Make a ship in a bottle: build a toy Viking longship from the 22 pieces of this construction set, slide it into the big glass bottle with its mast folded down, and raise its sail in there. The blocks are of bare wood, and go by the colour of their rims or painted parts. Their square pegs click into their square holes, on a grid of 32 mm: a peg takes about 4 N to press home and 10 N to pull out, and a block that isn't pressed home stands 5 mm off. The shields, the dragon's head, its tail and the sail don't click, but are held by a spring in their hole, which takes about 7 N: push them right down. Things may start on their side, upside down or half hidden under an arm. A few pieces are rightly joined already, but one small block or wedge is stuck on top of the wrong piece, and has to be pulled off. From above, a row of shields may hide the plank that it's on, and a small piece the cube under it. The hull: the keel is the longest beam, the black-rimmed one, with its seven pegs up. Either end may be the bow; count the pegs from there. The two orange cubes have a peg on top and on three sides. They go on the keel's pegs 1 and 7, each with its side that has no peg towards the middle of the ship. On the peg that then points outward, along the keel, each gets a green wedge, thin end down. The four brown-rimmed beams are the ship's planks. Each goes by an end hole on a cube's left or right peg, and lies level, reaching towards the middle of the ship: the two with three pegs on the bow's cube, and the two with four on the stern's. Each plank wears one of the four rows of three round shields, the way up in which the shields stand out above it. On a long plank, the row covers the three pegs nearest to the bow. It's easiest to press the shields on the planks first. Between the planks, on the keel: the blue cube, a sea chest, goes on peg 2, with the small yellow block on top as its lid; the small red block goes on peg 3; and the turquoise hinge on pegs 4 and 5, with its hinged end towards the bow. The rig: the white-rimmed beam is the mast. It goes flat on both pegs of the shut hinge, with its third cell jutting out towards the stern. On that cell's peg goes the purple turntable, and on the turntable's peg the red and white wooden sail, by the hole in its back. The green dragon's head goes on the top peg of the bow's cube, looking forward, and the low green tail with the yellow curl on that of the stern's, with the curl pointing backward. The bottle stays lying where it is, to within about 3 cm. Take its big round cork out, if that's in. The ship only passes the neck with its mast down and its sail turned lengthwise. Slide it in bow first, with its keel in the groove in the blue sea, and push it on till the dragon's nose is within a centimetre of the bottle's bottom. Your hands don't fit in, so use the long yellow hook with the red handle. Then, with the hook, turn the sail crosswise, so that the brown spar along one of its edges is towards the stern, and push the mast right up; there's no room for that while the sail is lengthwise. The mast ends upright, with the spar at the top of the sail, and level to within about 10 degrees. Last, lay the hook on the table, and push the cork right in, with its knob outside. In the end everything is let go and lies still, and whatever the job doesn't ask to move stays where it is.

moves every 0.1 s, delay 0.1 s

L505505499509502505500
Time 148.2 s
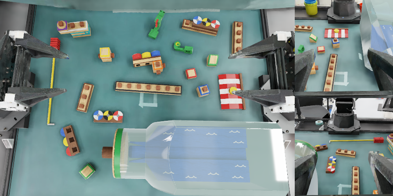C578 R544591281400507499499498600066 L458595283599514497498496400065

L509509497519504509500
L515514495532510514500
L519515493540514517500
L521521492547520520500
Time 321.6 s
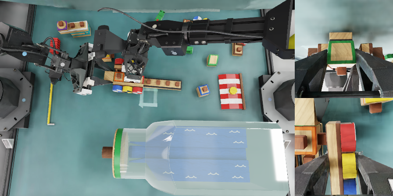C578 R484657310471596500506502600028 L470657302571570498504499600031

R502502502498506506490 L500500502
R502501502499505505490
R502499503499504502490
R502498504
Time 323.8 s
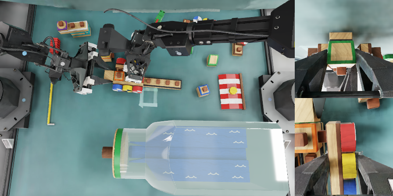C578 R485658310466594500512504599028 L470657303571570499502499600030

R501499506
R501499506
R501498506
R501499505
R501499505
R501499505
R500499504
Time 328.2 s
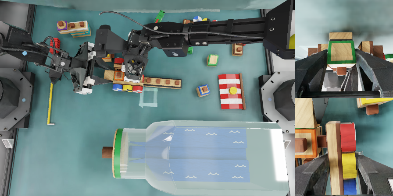C578 R484658311468595502509501600028 L470657303571570499502499600031

R500500492
R499500491
R500501491
R500501491
R500500491
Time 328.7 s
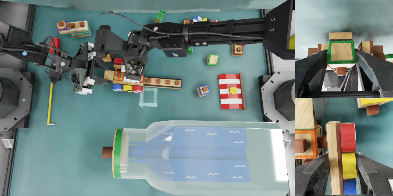C578 R484658311467595502509501600028 L470657303571570499503499600031

R500500490
R500500490
R501500491
R501501490
R501501490
R501501489
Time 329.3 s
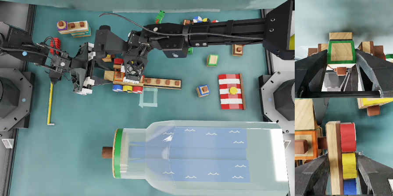C578 R483658311467594502510501599028 L470657303571570499503499600031

R501501489
R501500490
R502501489
R502500489
R501499489
R500497490 L499500502
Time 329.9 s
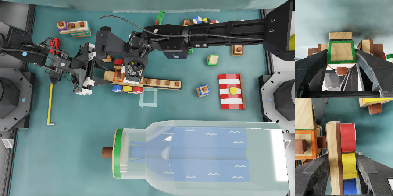C578 R484659310467595502511501599028 L470657302571570498504499600031

R499499492 L500499503
R498498492 L500500503
R498498492 L500500503
R498497492 L499500503
R498497492 L500500503
R498497492 L499500503
R498498492 L499500502
R497497493 L499500502
R496496492 L500500503
R496495492 L500500502
R495495492 L500500502
R494495493 L500500502
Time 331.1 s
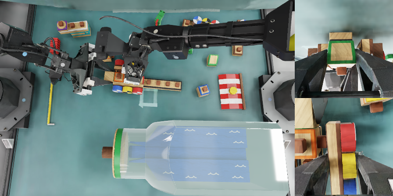C578 R484659310468595502511501599028 L470657302571570498504499600030

R495496493 L499500502
R495497494 L500500503
R495496493 L500500503
R495496494 L499500502
R495496493 L500500502
R494496494 L499500502
R495497495 L499500502
R500500500500500500490 L499500502
L500500503
L499500502
L499500502
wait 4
L500500502
L500500502
hold
L500500502
R500500503 L500500502
R500500506 L499500502
R500500505
R500500505
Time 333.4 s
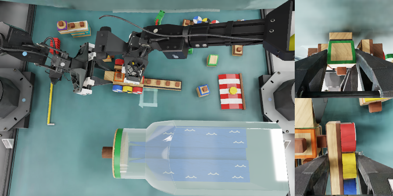C578 R484659310468595502511501599028 L470657303571570498503499600030

R502497503
R504493502501501500490
R504494501
R503493501
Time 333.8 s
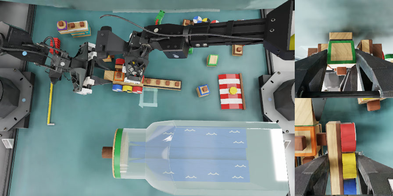C578 R485659311469595503511500599028 L470657303571570499503499600030

R501493500
R500493501 L501499498
R499493500
R500493501
R499493501
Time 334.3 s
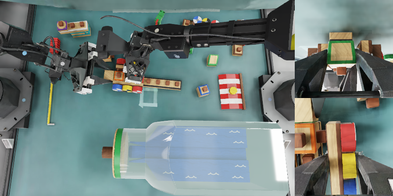C578 R486658311470595503511500599028 L470657303571570499503499600030

R499495501
R499496501
R499498501
hold
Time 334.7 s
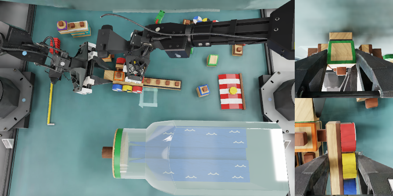C578 R486657311469595503511500599028 L470657303571570499503499600030

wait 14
R500501503
R500500505
R500500505
R500500505
R499501504499500502490
R498502504498501504490
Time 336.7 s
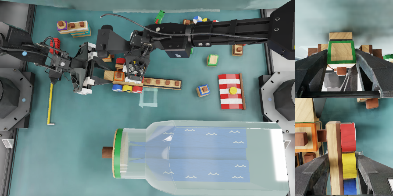C578 R485657311468595503511500599028 L470657303571570499503499600031

R498502503498501503490
R500501503
R501501503
R502501504
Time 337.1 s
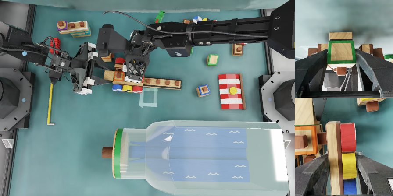C578 R485657311466594501511503599028 L470657303571570499503499600031

R501501503
R501501503
R502502503
R501501503
R501500503
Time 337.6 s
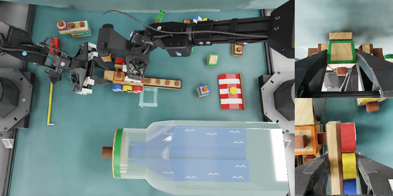C578 R485658311465594501511503599028 L470657303571570499503499600031

R501500503
R501501502
R501501502
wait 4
R501500507501500498490
R502500512502500497490
R502499511502501495490
R501499507502501494490
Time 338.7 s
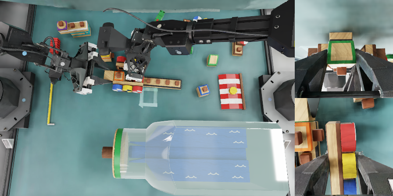C578 R486657313468595502511501599028 L470657303571570499503499600031

R499501499501501495490
R498505493
R497507491
R496508490
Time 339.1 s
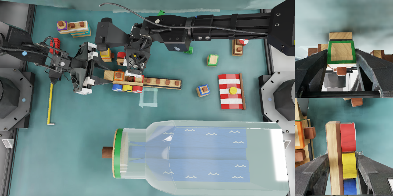C578 R486655314472596504512499599028 L470657303571570499503499600031

R497508492
R497508494
R497508495
R497508495
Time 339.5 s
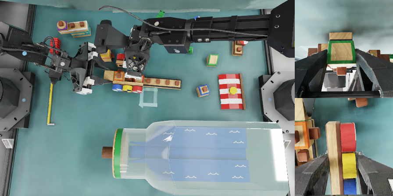C578 R486655313472596504512499599028 L470657303571570499503499600031

R498508495
R498505495
R498503497
hold
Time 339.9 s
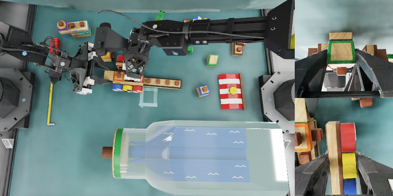C578 R486657312473596504512499599028 L470657303571570499503499600031

hold
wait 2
R500500499
R499500497500499501490
R499500494
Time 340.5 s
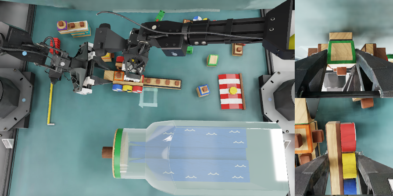C578 R485657312473596504512499599028 L470657303571570499503499600031

R499500492
R500500490500497500490
R500500489
R500500489500497499490
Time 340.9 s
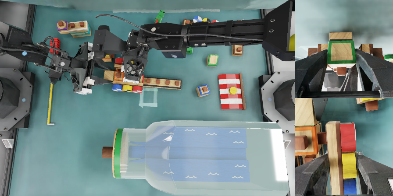C578 R485657311472596504511499599028 L470657303571570499503499600031

R500500487500497499490
R499500473500495499490 L498502507500497501490
R497500460499494500490 L495504513500495502490
R496500447498491500490 L494504518500492502490
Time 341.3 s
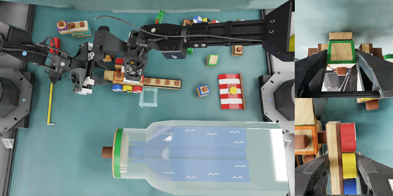C578 R485657310472596505511498599028 L470657303571570499503499600031

R495499435498488500490 L492504522500491502490
R495498439498487500490 L492504522499490503490
R496499435498486500490 L492505524499490503490
R496499435498487500490 L491505523499490503490
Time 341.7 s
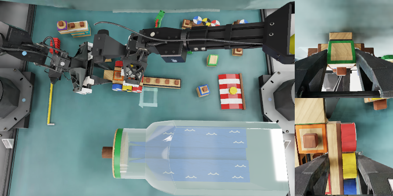C578 R485657308472596504511499599028 L470658303571571499502499600030

R496498436498487500490 L492505524499490503490
R498498461498492500490 L495503514500494501490
R500498485499498500490 L500501505500498500490
R502499497499500500490 L501500502499499499490
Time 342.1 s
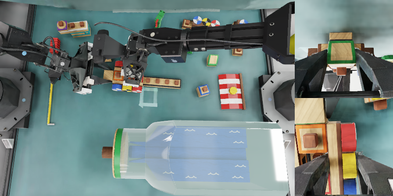C578 R485657308472596505511498599028 L470658303571571499502499600030

R503498508499501500490 L502499498499501499490
R503499507
R502499506 L502499499
R502499504 L502500499
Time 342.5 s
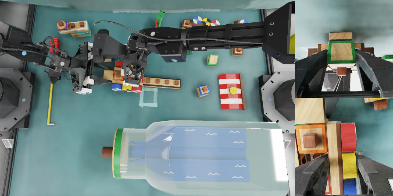C578 R485657308472596504511499599028 L470657303571571499503499600030

R503499504
R503499504
R503499504
R502499505
R502498504
R502499504
